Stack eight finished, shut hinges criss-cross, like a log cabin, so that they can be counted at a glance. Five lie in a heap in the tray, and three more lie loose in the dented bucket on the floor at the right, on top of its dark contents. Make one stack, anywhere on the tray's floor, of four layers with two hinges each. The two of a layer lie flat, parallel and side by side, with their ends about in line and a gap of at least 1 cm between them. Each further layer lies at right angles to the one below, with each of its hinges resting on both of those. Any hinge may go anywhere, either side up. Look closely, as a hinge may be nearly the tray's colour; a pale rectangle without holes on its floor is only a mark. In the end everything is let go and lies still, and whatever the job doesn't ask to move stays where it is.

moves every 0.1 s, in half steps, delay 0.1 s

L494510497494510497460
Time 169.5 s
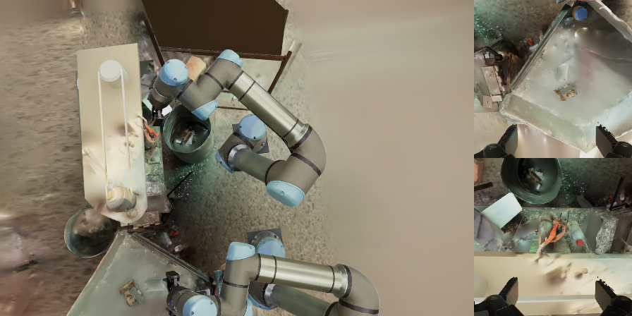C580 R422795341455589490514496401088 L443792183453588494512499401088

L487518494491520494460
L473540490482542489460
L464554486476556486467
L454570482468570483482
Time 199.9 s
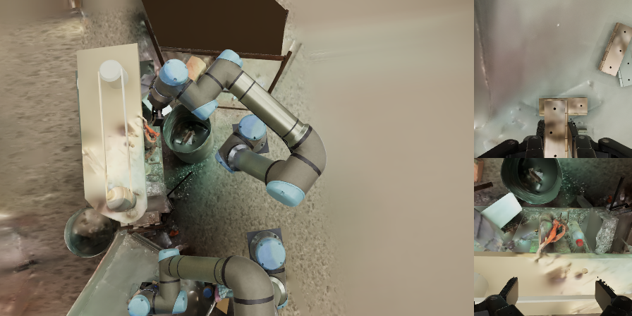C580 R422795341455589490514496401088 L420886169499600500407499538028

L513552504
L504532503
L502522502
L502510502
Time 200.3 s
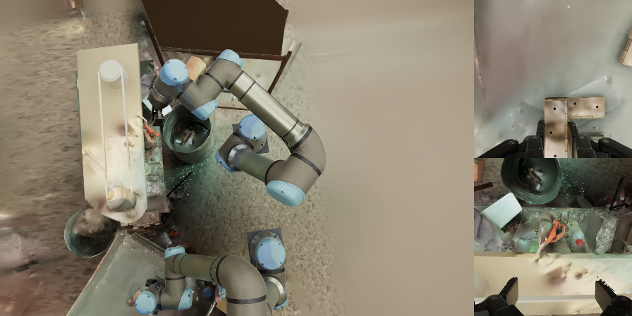C580 R422795341455589490514496401088 L421893170499600500407499538028

L500508500
L500504500500500498514
L500502500500500498510
L500502500500500500510
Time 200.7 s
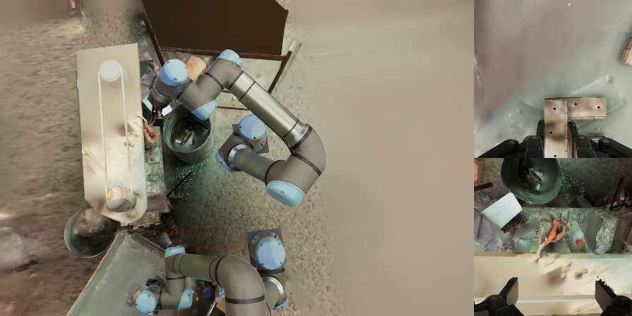C580 R422795341455589490514496401088 L421894170500600500407500538035

hold
hold
hold
hold
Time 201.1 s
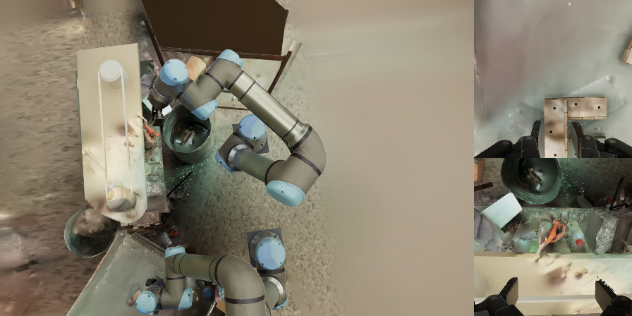C580 R422795341455589490514496401088 L421894170500600500407500538038

L500484500
L500468500
L488446496500504500500
L477436490500506500500
L445450475500516500500
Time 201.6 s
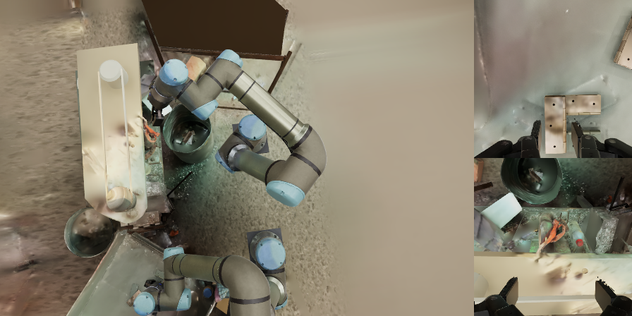C580 R422795341455589490514496401088 L420886169500600500408500540038

L423472465498524500500
L396494453498534500500
L389500448498536500500
L389502448500534500500
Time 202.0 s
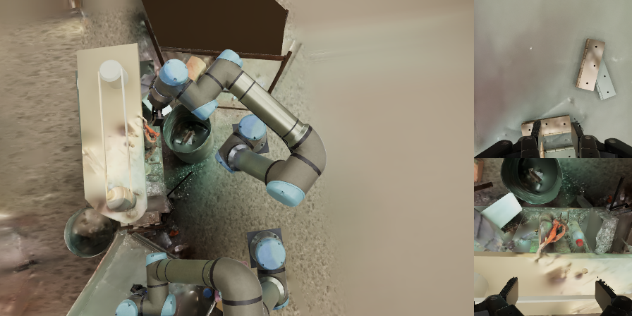C580 R422795341455589490514496401088 L403882162500600499417500556038

L399504451498532500500
L425502463498524500500
L448502473498518500500
L478500488500508498500
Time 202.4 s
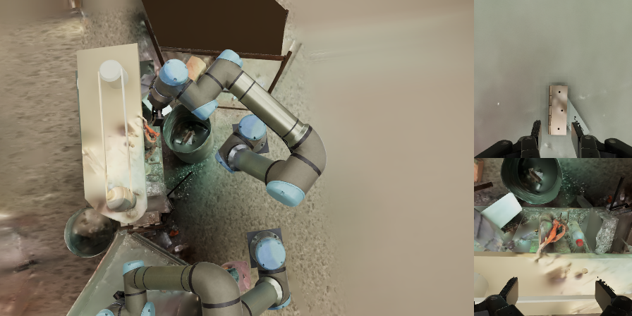C580 R422795341455589490514496401088 L388883155500600499427501568038

L491502494
hold
hold
hold
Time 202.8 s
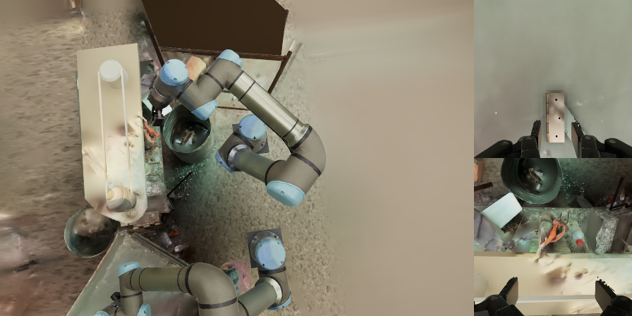C580 R422795341455589490514496401088 L387883154501600499428502570038

hold
L500514500
L500528500
L502546500
L502552498
L502544498
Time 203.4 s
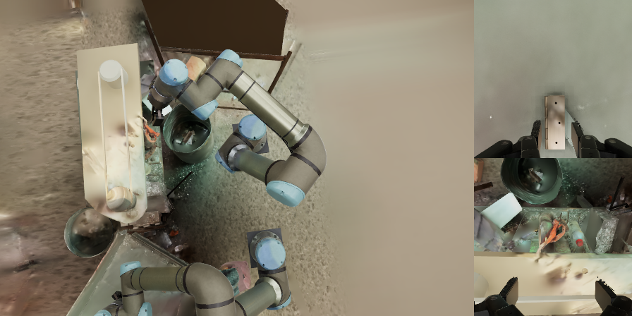C580 R422795341455589490514496401088 L386889154501600499428501570038

L502530498
L502518500
L502514500
L502508500
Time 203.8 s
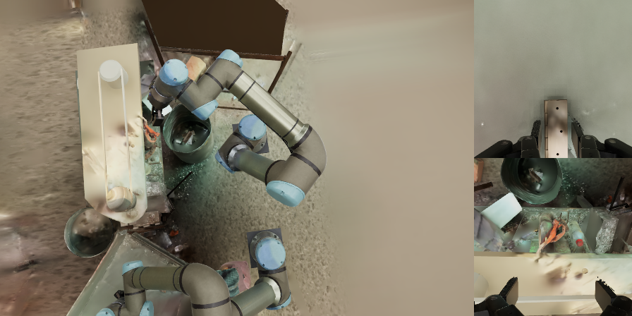C580 R422795341455589490514496401088 L386894154501600499428501570038

L502504500
hold
hold
L502502500500500500463
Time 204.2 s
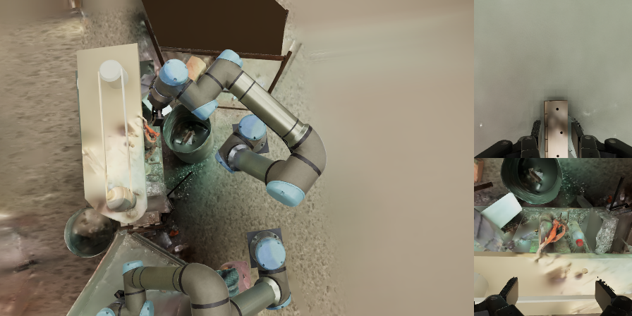C580 R422795341455589490514496401088 L387894154501600499428501570038

L502500500500500500463
L500500500500500500465
L500498500500500500472
L500498500500500500473
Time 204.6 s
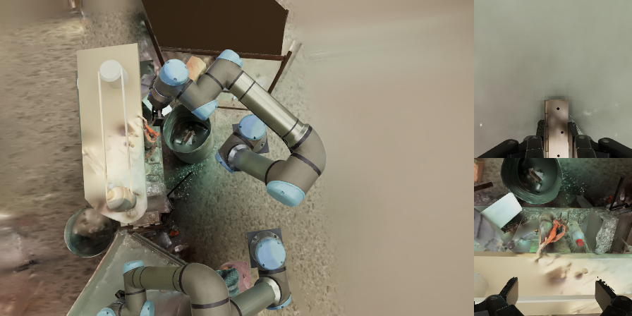C580 R422795341455589490514496401088 L387894154501600499428501570028

L500498500500500500473
L500480500
L500462500
L503434507500496502490
L508418511502494502490
L531432533502480502490
